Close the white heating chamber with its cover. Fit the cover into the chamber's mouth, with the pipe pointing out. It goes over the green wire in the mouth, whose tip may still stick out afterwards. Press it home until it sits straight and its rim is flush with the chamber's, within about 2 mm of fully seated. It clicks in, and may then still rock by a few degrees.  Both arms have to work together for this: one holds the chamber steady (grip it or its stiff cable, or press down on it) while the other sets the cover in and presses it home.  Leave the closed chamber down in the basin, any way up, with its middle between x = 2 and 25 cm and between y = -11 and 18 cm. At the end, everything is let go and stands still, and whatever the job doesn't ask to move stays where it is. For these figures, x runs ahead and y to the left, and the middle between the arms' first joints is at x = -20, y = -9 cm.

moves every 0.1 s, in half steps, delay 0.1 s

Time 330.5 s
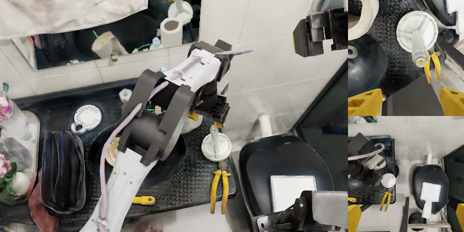C565 R568621345488588545598503519094 L523713347511598482591483463057

L518500509502500494500
L516502508502500494500
L514502504
L509500504
L507500504
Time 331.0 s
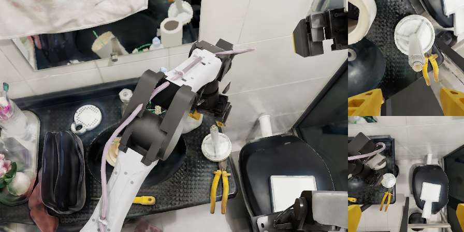C565 R568621345488588545598503519094 L524713347512598482591482463057

L503500502
hold
hold
hold
hold
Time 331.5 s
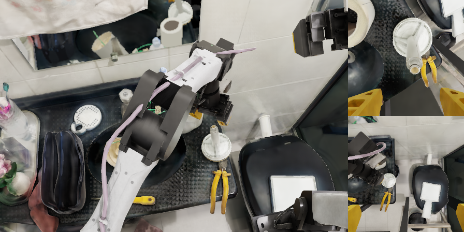C565 R568621345488588545598503519094 L525713348514598483591481463057

L503516492
L507530486
L508548477
L503560466492500504500
L497554469491500503500
L493548474491498503500
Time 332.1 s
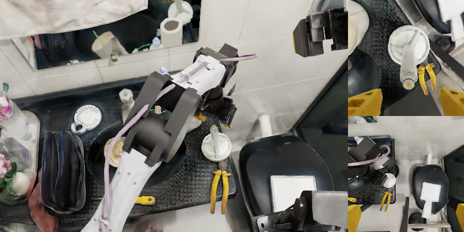C565 R568621345488588545598503519094 L529718348515598486590480461057

L493540481493498503500
L495536482495498504500
L493534478493500503500
L493532478493500503500
L492532480493500503500
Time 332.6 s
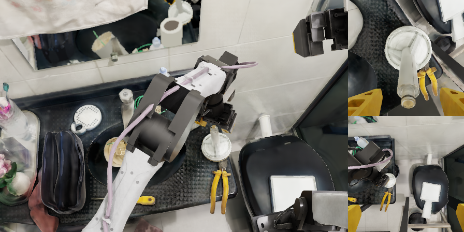C565 R568621345488588545598503519094 L530724347516598485590480462057

L492532480494500506500
L492532480494500506500
L492526480495500504500
L491520484
L488514485495500504500
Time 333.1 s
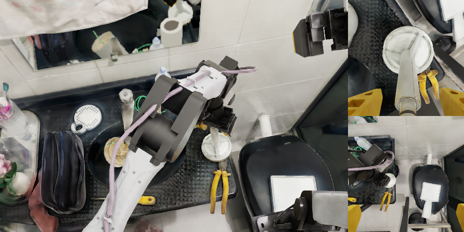C565 R568621345488588545598503519094 L530728346516598485590479462057

L488512485495500504500
L488512485495500504500
L488512485495500504500
L491510489
L493508493
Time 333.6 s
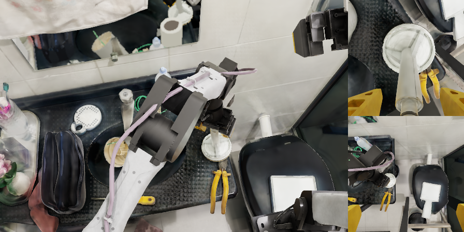C565 R568621345488588545598503519094 L529728345515597484590480462057

L495504497
L495502497
hold
hold
hold
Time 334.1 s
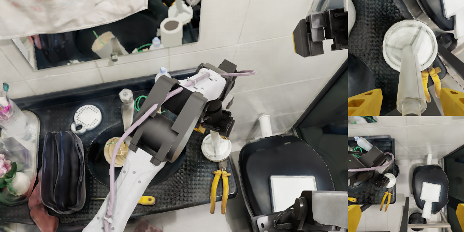C565 R568621345488588545598503519094 L529729344514597483591480463057

hold
R500500500500500500460 L501498503500500500460
R500500500500500500460 L501498503500500500460
R500500500500500500460 L502498504503500499465
R500500500500500500470 L502498504503500499477
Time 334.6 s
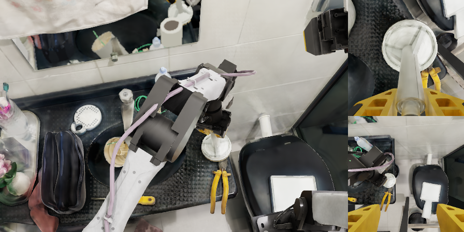C565 R568621345488588545598503519049 L529729344514597482591480463023

R500500500500500500481 L499498502500500500477
L499498502500500500477
hold
L503498502
hold
L502484497
L503468492
R487518498501500503500 L498448477
R475538498503502507500 L496426459
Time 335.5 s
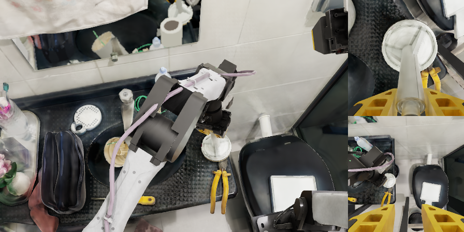C565 R568622346488588545598503519025 L528729343514597482591480463023

R461556493503502509500 L488416456508502498490
R454560486507504512500 L484410466516502494490
R452560485507506512500 L476414472519504493490
R452562485506508513500 L457432478522506496490
R455566489506508513500 L442452483525508495490
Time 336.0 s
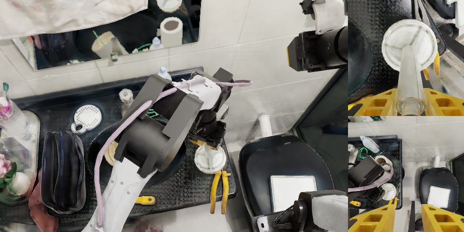C565 R560635345482586548597509521025 L522720331512598482590481461023

R456568487506510513500 L431462485527512496490
R469548489503510509500 L438466495523510498490
R469546489503510509500 L438466500524512499490
R467550495507510512500 L435468500528514497490
R461564491505508511500 L423468492528514497490
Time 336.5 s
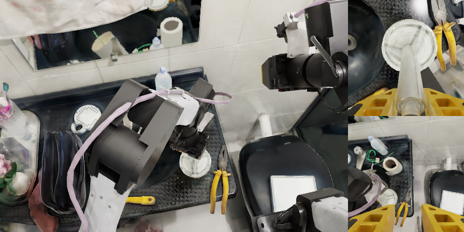C565 R550648344477583551597515520025 L510718325513599493588485454023

R471550490502508508500 L438468500523512498490
R471548490503508509500 L439472498524514499490
R467550495508510510500 L437476497528516497490
R459564492507510512500 L424478488529516500490
R472552491502510508500 L440480493523512501490
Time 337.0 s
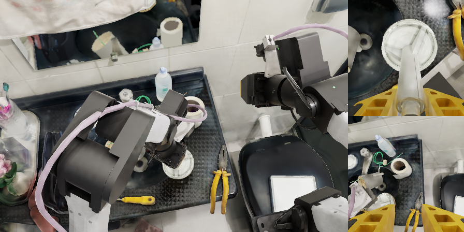C565 R542661343471579554596521520025 L496717321515599505584490447023

R474552492502510508500 L441482492523514501490
R468556498503510509500 L437486490527516499490
R461572493503508509500 L424486481527516499490
R475564491498510506500 L442488486522514500490
R478564490497510505500 L447490486522516500490
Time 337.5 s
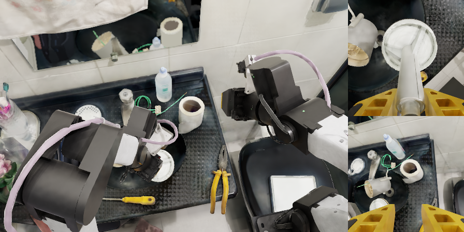C565 R533673342466575557594528519025 L481717316515597517582498442023

R471562497502510508500 L444492487527518499490
R464574493502508508500 L431494478527518499490
R476564489498508503500 L451492480521518497490
R478564490498510503500 L456494480521522497490
R472562496503510507500 L452492485527524496490
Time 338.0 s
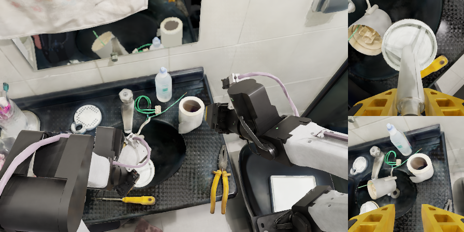C565 R525685341462572559592533519025 L468719310514595528579506439023

R467576492502510508500 L440494479528524497490
R482568488498510503500 L459494482523524498490
R481566489498510503500 L465494484524526497490
R474564495503510507500 L462496485525526495490
R467576492503510507500 L452500475525524495490
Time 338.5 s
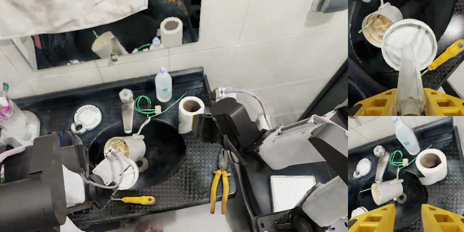C565 R516697341458566562590540519025 L455720305516591539576514436023

R484566487499510502500 L473500480521526497490
R485564490499510502500 L487494491521526497490
R474558499504510508500 L494492498521524497490
R463574497503508507500 L487492498521520497490
R467554502503508507500 L492492502518516498490
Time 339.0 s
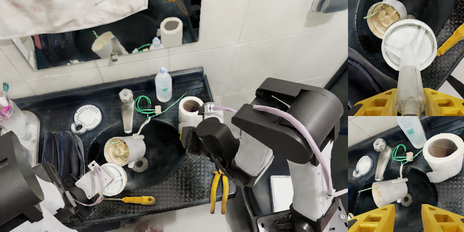C565 R510712338456564563588543518025 L447721300520588544572517432023

R463548509505510511500 L499488509516514498490
R456550512508510513500 L504488515514512497490
R452566507507508512500 L504488515511508498490
R468552505504508508500 L503488514509504497490
R468548512504508508500 L500488514509502497490
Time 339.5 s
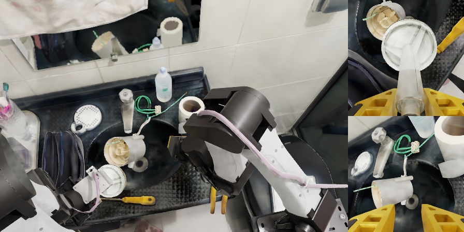C565 R501725338453560565586548518025 L446722299522586545568520429023

R461550522506510509500 L501490513509502497490
R453564524506508509500 L498492511506502499490
R468546515506506506500 L496494509
R474538521504506505500 L494494508
R474532528505506503500 L496496507
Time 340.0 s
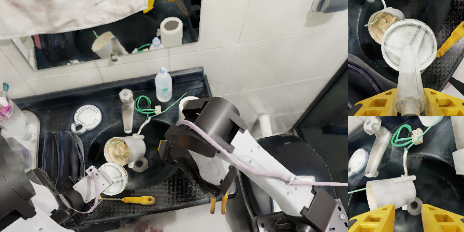C565 R494737340452557566584551517025 L447721300525585547567520429023

R470534531505506503500 L498498503
R481536526
R489532524
R495524518
R494520516
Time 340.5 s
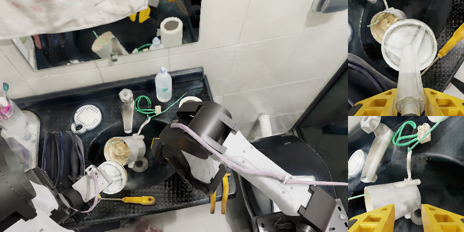C565 R488743344451555568583553518025 L446720300524584548567521429023

R497518515
R496520517
R498520518
R498520518
R499518516
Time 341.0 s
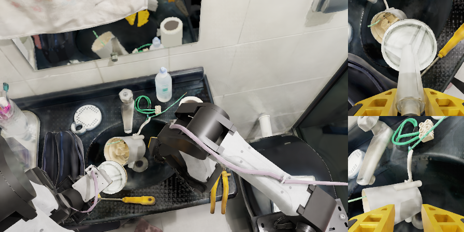C565 R486745346451555568583553517025 L446720300524584548567521429023

R501514513
R503512509
R504510508
R504510508
R504508508
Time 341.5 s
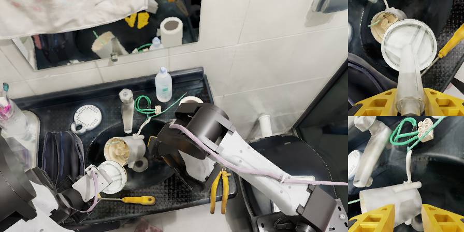C565 R486746347451555568583553517025 L446720300524584548567521429023

R504508508
R504506505
R504504505
R502500504
hold
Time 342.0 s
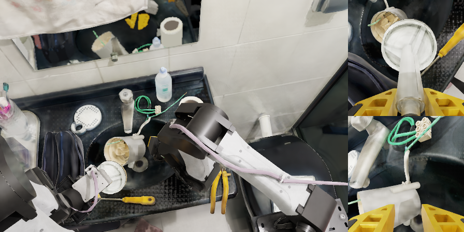C565 R486748347452555568583553516025 L446720300524584548567521429023

hold
hold
hold
hold
R493502507494502498500
R486504514488506499500
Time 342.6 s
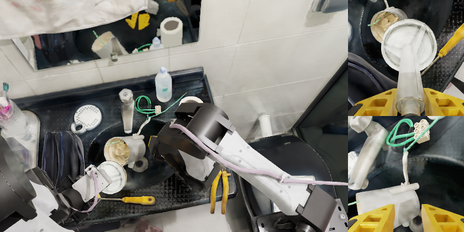C565 R487748347453556568584551516025 L446720300524584548567521429023

R474498528486510503500
R457484539484514509500
R450476546488514514500
R443466549494512520500
R443466549498508521500
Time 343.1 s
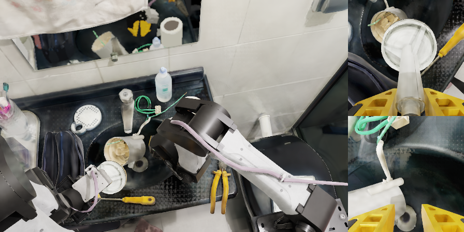C565 R486756351463568564589545504025 L446720300524584548567521429023

R451476542498506518500
R458486534500502514500
R465498527498500513500
R472514520497500508500
R481528514494498506500
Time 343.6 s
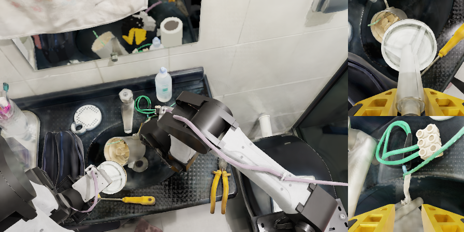C565 R479753360461564567586550502025 L446720300524584548567521429023

R484530513495498504500
R481526514494498506500
R484516509495498504500
R483512508497496505500
R483512508497496505500
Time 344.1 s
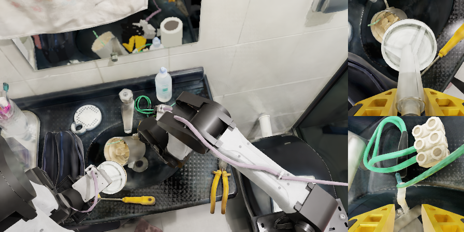C565 R477758363462565566587550500025 L446720300524584548567521429023

R483516508497496505500
R488514504495496504500
R487512501496496502500
R486512503498496503500
R484512506498496503500
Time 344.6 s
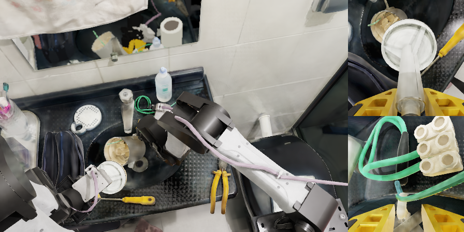C565 R475760366462565566586551500025 L446720300524584548567521429023

R488514504498496503500
R490510501496496502500
R492506497496496502500
R491502496498494503500
R491500496498494503500
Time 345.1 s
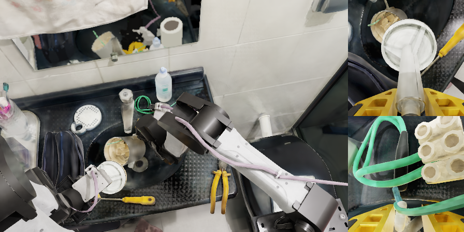C565 R475762367462565566586551500025 L446720300524584548567521429023

R491502496498494503500
R491500496498496503500
R491500496
R494500498
R495500497
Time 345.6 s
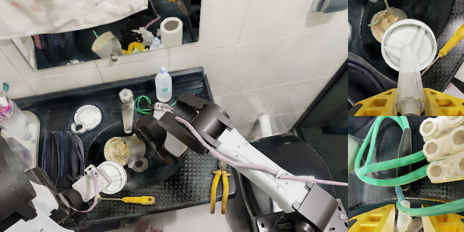C565 R474762366461565565586551501025 L446720300524584548567521429023

hold
hold
hold
R498500499500500500475
R500500500500500500475
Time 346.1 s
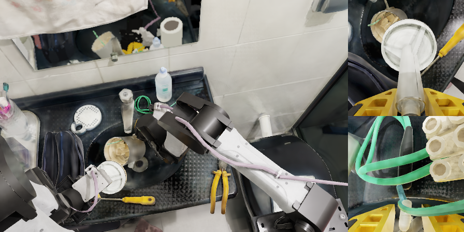C565 R474762366460565565586552501016 L446720300524584548567521429023

R502502501500500500493
R503502499500500500493
R501502498500500500493
R512488489496496499493 L504510505505504503490
R524474482494494498493 L508520510508510506490
R525474473499486497493 L526542505507516507490
R516474477505480496493 L538554497504520505490
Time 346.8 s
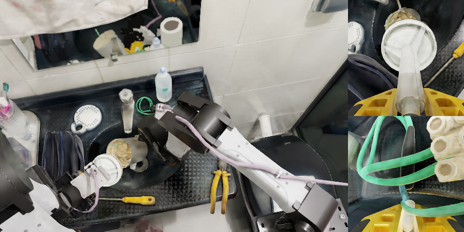C565 R476762364460566564586551501007 L444721305519582554564532430023

R504472483508480498493 L542552487498520503490
R496474485509478497493 L540548479493518503490
R493476488512480496493 L530538487497516505490
R491478492512482496493 L525534488497514505490
R494482491511484498493 L519530489495512504490
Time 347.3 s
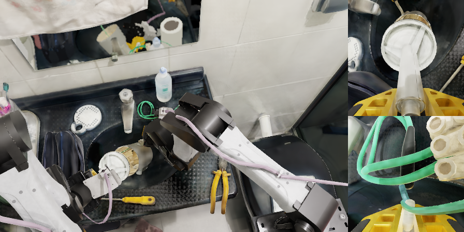C565 R478761361454564562585551512007 L448728308521579557553540425023

R497484493508488498493 L514526490495510504490
R498490492508490498493 L513524492496510507490
R499494490508490498493 L513524492496510507490
R499496490508490498493 L514526490496510507490
R504498493507492497493 L511522488495506504490
